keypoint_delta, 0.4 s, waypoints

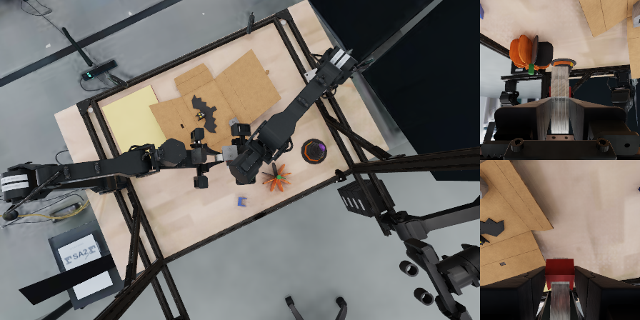R -25 694 71, -48 88 -5, 10 0 -100, 27. L -69 685 67, 86 51 7, -9 1 100, 18. Camera 871, -1 100 9, 100 1 0

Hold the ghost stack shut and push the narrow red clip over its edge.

R500500500498500512500500487 L500500500501500482498500518
